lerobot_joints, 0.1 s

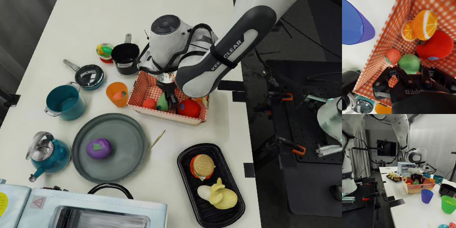R joints -8 33 2 -117 -2 151 -28, 585 -62 41, -1 0 -100, -39 92 1, 58. Camera 551 354 739, 3 -46 -89, -100 -6 0
{"j1.pos": -8.3, "j2.pos": 33.3, "j3.pos": 2.2, "j4.pos": -117.3, "j5.pos": -1.8, "j6.pos": 151.0, "j7.pos": -28.1, "grip.pos": 66}

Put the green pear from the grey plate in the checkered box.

{"j1.pos": -8.3, "j2.pos": 33.1, "j3.pos": 2.1, "j4.pos": -117.3, "j5.pos": -1.9, "j6.pos": 151.0, "j7.pos": -27.9, "grip.pos": 20}
